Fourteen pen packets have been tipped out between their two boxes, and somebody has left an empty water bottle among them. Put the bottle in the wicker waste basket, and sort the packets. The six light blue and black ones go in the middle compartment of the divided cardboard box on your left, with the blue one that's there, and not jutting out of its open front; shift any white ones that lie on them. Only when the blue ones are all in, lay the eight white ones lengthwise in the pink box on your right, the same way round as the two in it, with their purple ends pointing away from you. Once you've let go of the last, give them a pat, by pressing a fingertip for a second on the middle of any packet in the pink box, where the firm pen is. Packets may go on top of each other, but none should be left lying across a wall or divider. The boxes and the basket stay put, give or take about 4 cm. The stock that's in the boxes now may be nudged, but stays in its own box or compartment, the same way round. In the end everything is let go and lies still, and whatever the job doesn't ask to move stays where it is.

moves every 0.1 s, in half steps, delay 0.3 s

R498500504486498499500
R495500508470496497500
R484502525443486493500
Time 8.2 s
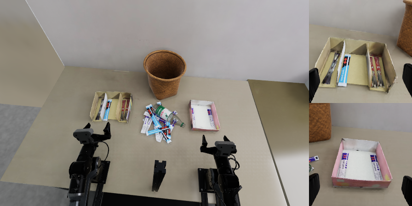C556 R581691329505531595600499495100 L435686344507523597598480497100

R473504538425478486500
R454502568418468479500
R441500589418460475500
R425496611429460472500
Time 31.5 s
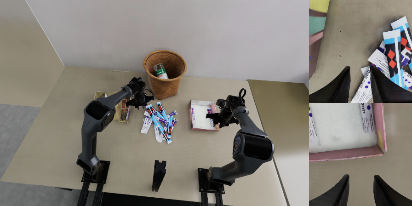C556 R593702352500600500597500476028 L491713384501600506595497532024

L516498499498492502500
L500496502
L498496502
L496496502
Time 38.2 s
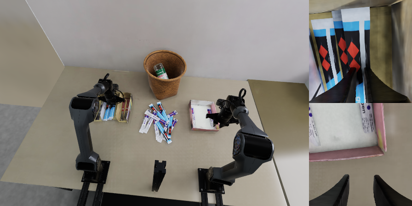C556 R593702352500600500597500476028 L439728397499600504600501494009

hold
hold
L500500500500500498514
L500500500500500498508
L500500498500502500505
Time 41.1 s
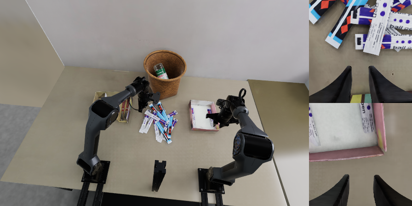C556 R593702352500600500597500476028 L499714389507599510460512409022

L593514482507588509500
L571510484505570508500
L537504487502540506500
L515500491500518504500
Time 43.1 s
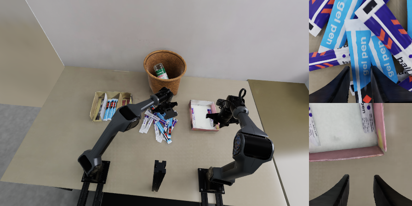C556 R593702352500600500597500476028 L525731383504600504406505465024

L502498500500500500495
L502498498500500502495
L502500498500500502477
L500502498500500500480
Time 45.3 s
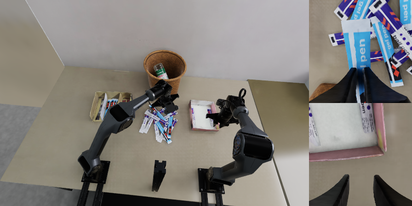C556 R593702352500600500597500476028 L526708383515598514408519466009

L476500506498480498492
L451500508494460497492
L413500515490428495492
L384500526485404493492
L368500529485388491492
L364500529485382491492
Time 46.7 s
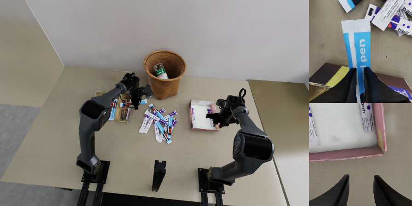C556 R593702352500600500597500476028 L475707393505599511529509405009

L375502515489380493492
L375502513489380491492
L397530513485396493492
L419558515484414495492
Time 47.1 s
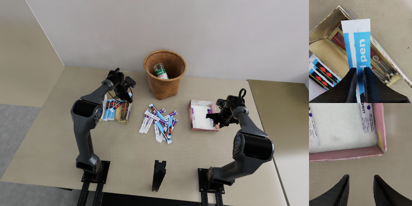C556 R593702352500600500597500476028 L454707398501599510582505443009

L463592513482448498492
L495614508480474500492
L509602507486490499492
L511582509492496499492
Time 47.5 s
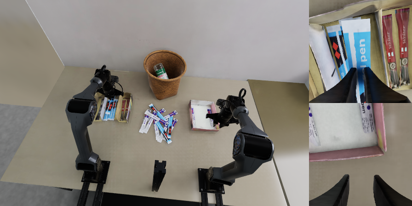C556 R593702352500600500597500476028 L438713399499600503600501491009

L509546507
L506526503
L506514501
L504512500
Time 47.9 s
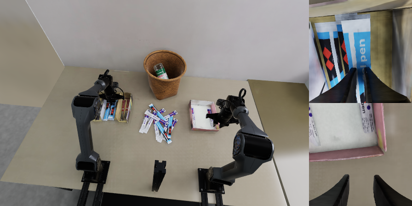C556 R593702352500600500597500476028 L439727400499600497600501495008

L504512500
L504512500
L504510500
L504504502
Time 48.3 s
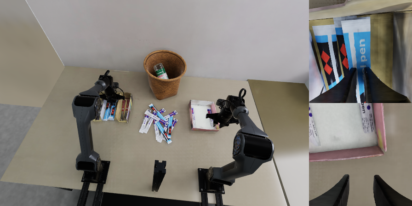C556 R593702352500600500597500476028 L439727400499600497600500495008

hold
hold
hold
hold
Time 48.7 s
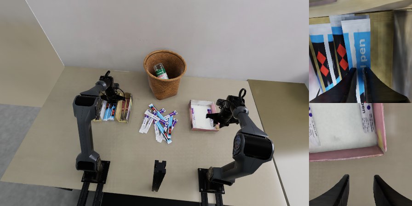C556 R593702352500600500597500476028 L439728400500600496600500495008

hold
L500500500500500500514
L500500500500500500508
L500500500500500500505
hold
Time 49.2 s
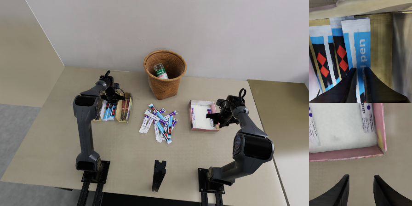C556 R593702352500600500597500476028 L439728400500600496600500495010

hold
hold
hold
L500470500504500500500
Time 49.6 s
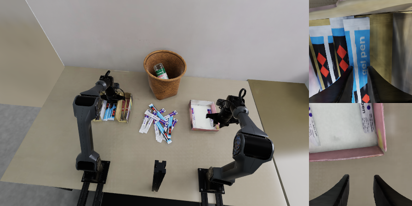C556 R593702352500600500597500476028 L439728400500600496600500495017

L500440500508500499500
L500394500516502499500
L500360500522502498500
L535380489518534500500
L569414480512566503500
L602466467505598508500
L615496462503612510500
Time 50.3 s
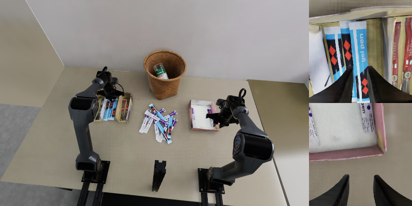C556 R593702352500600500597500476028 L441711401501600507600500493016

L617510462503618512500
L615516462503620514500
L616518466505622512505
L616524468503622514505
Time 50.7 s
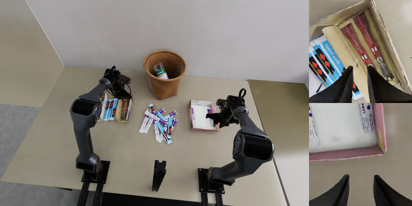C556 R593702352500600500597500476028 L460708396503600508580502440016

L616526470505622514505
L618524472507620511500
L620522472507620511500
L622524474507620511500
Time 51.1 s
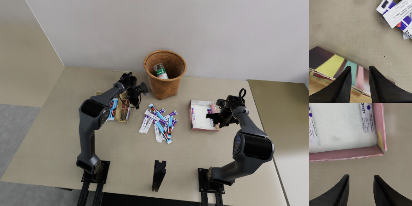C556 R593702352500600500597500476028 L481711391504600507524505403022

L620524472507618511500
L614524468505616512500
L588520475505594512500
L564514479503574510500
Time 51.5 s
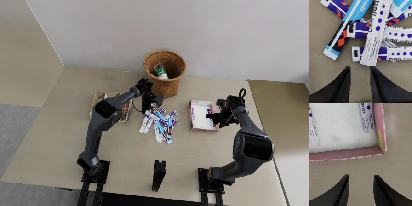C556 R593702352500600500597500476028 L504715386506599508459510409022

L531508487501542508500
L505504494501522506500
L492502499499508506500
L490502499498504504500
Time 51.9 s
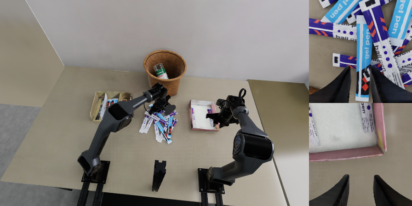C556 R593702352500600500597500476028 L519718382507599507423510437022

L490502499
L490502499
L490502499
L492502499
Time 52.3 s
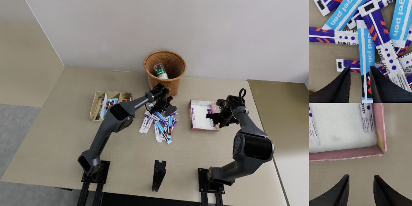C556 R593702352500600500597500476028 L519718382507599507421510439022

L494500501
L494500501
L496500500
hold
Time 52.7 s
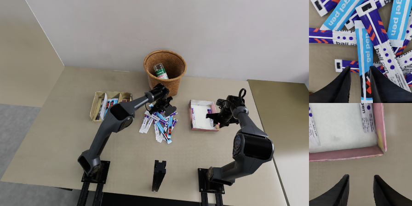C556 R593702352500600500597500476028 L519718381506600507421509440022

hold
hold
L498530502496500504500
L498560502493500509500
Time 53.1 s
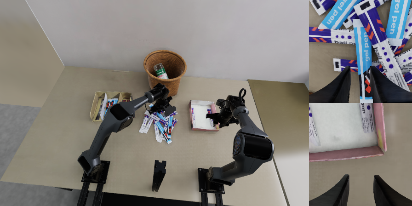C556 R593702352500600500597500476028 L518718381505600506421508440022

L498576504491500511500
L500576504493500509500
L502546504
L504520506
L509502509
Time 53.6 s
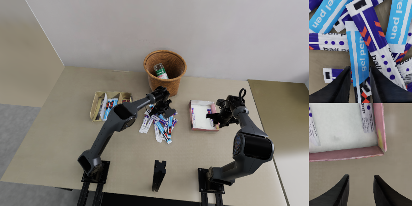C556 R593702352500600500597500476028 L517729381500600501420501440022

L509498509
L509498509
L508500505
L504500504502500498477
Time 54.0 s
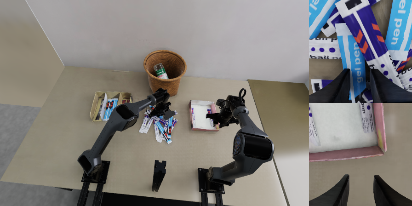C556 R593702352500600500597500476028 L516731381498600500420499440022

L502500502500500500477
L502484502502500498490
L500466500504500496492
L502418500511500489492
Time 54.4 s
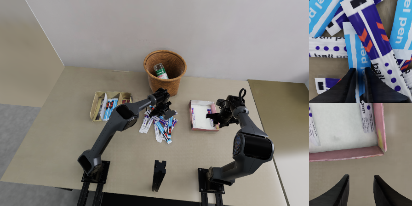C556 R593702352500600500597500476028 L517731381499600501420500440009

L502372500517500483492
L502364502519500482492
L500378500517500485492
L496428494507500491492
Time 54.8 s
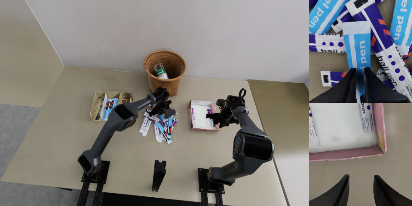C556 R593702352500600500597500476028 L518722382503600505420506440009

L493468493
L493490491
L493496491
L493496491
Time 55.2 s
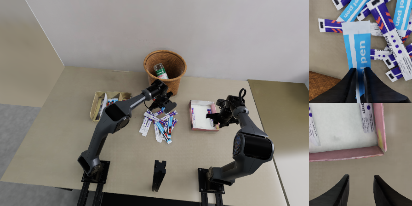C556 R593702352500600500597500476028 L519707383512598514421518441009

L493496491
L493496493
L498496494
L500496496
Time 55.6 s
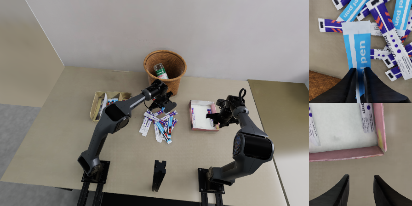C556 R593702352500600500597500476028 L519708383511599513421517441009

hold
hold
hold
hold
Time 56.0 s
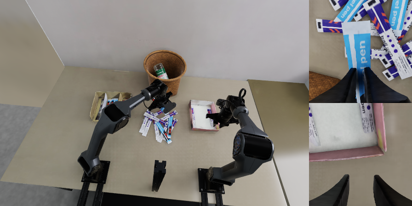C556 R593702352500600500597500476028 L518707382511599513421516441009

L474500504498480498492
L447500510496458496492
L406500522494424495492
L380500534491400491492
L367498539493384489492
L361498540493380489492
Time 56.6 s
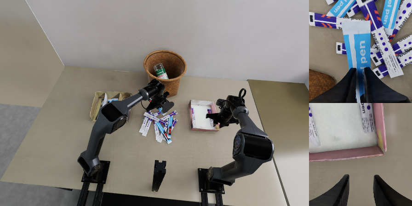C556 R593702352500600500597500476028 L510707382508599510433513427009

L365498537493378489492
L365500537493378491492
L367500537495378490492
L368500535495378490492
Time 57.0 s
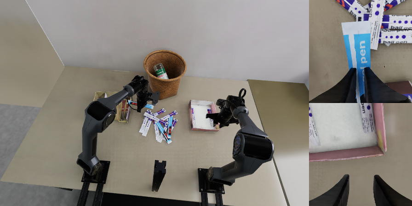C556 R593702352500600500597500476028 L486707388504599509492509401009

L368500533497378490492
L368500533495378490492
L366502531495378492492
L366502531495378492492
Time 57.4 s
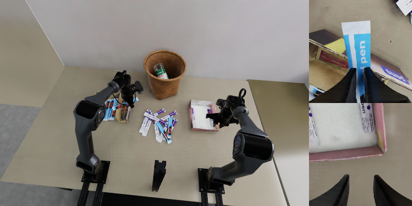C556 R593702352500600500597500476028 L462707393502600508557506418009

L390528529494394495492
L412558529490412495492
L458596524486446497492
L492616521484474499492
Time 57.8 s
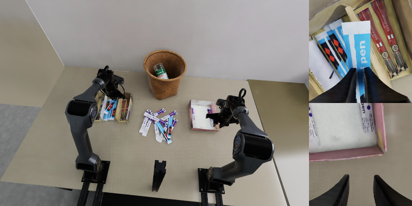C556 R593702352500600500597500476028 L440707398500600507596502472009

L507602517490492501492
L512582519
L509546517
L505526514
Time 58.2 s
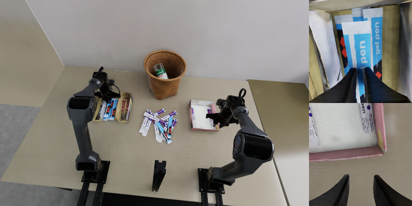C556 R593702352500600500597500476028 L434723398500600495600500494009

L503516508
L502514506
L502512506
L502512506
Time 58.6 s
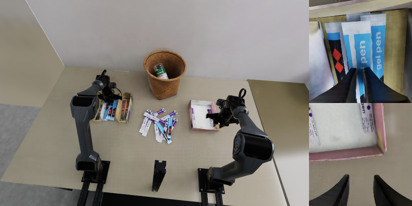C556 R593702352500600500597500476028 L435727400500600496600500494009

L502510504
L502506504
L502504502
L500500502
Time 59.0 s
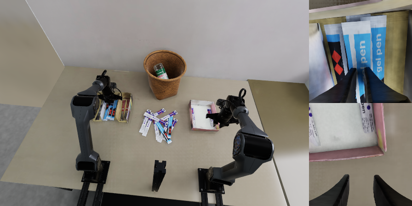C556 R593702352500600500597500476028 L435728400500600496600500495009

hold
hold
hold
L498500500500500500514
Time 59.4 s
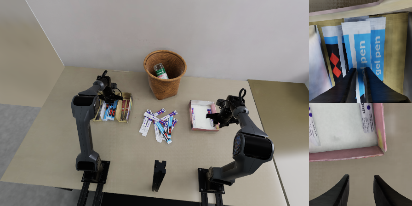C556 R593702352500600500597500476028 L435728400500600497600500495009

L498500500500500500508
L498500500500500500505
hold
hold
hold
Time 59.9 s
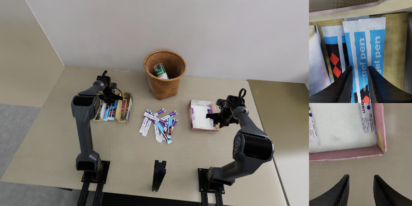C556 R593702352500600500597500476028 L435728400500600497600500495017

hold
L500468500504500500500
L500434500510500499500
L502386502516500499500
L504352500522500498500
L550380472516490497500
L594422446509480493500
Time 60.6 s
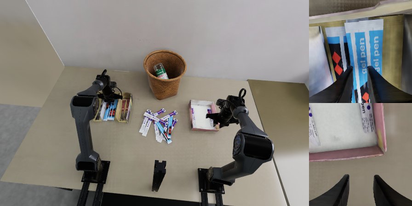C556 R593702352500600500597500476028 L435722401500600501600500495017

L636474422499472492500
L653506409491470491500
L657518407491468493504
L659518412493468493500
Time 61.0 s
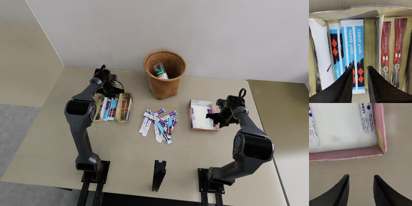C556 R593702352500600500597500476028 L447707395501600508600499502017

L659518414495466492505
L657518415494466495500
L657522413494466495500
L657526413492466497500
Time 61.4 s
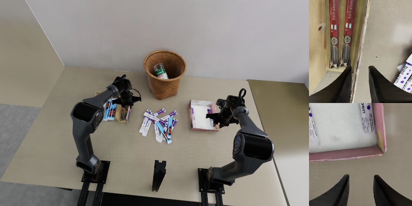C556 R593702352500600500597500476028 L473711380502600503598498518021

L656526417492464499500
L654524419492464501500
L623518432494468501505
L591514442494474502505
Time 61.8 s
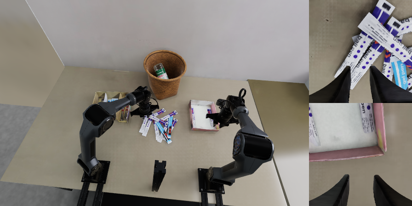C556 R593702352500600500597500476028 L499715366502600501594498534022

L549506464494482502500
L519502484496490502500
L501498494496494502500
L498498496
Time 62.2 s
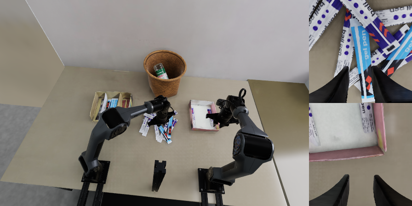C556 R593702352500600500597500476028 L517718357502600500588499547027

L498498496
L498498496
hold
hold
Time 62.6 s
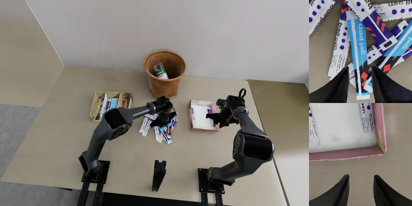C556 R593702352500600500597500476028 L518718356501600499588499548027

hold
hold
hold
L502526502
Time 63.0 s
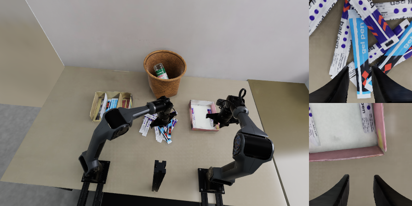C556 R593702352500600500597500476028 L518718356501600498587500549027

L502550502
L502564502
L502566502
L502554502
L502544502
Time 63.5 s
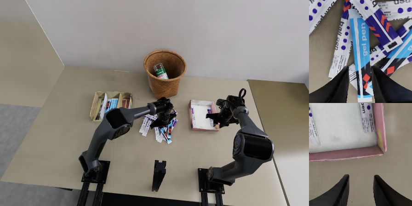C556 R593702352500600500597500476028 L517723356500600497587502549027

L502528502
L502516500
L500508500
L500504500
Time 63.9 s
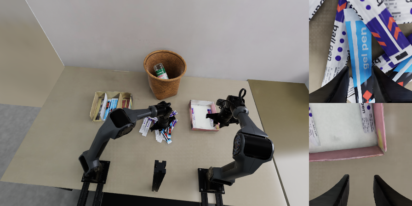C556 R593702352500600500597500476028 L517730356500600497587502549027

L500504500502500500493
L500504500502500500493
L500504500502500500476
L498504500502500500479
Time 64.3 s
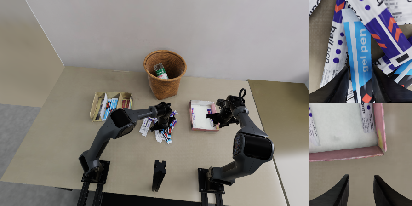C556 R593702352500600500597500476028 L518731356500600497587501549024

L496486500502500500493
L496468500502500498493
L498418500504500496492
L502372502507502489492
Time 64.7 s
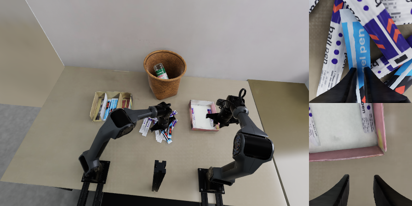C556 R593702352500600500597500476028 L518731356501600498587500550009

L502360502509502489492
L504372504509500489492
L500418502505500494492
L498454502
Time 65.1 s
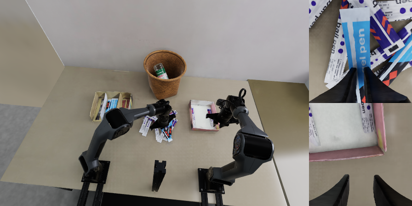C556 R593702352500600500597500476028 L518717356505600501587496550009

L498476502
L500482502
L502482502
L502480504
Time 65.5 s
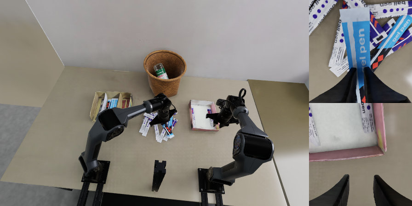C556 R593702352500600500597500476028 L518710356507600502586493550009

L502482504
L500488502
L500494502
L500498500
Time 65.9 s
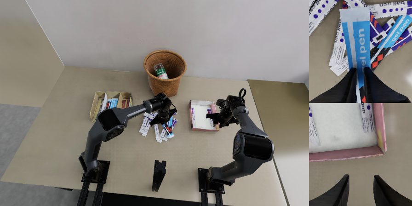C556 R593702352500600500597500476028 L518708356507600502586493550009

L500500500
hold
hold
L469502515502508500492
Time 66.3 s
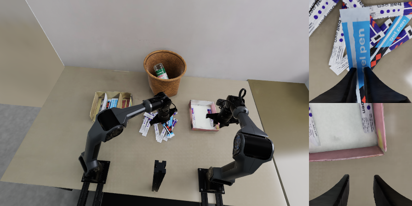C556 R593702352500600500597500476028 L518707356507600503587492550009

L440502527502516502492
L392502551504526504492
L361504570504532506492
L342506579506534505492
L336506580506536505492
L336506580506536505492
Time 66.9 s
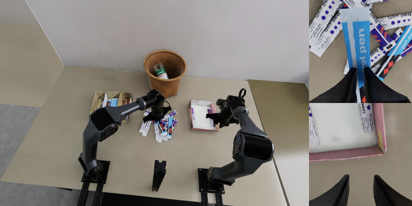C556 R593702352500600500597500476028 L504706362505600503591494540009

L336504580504534506492
L336504578505534508492
L336504578503532508492
L334506574501534508492
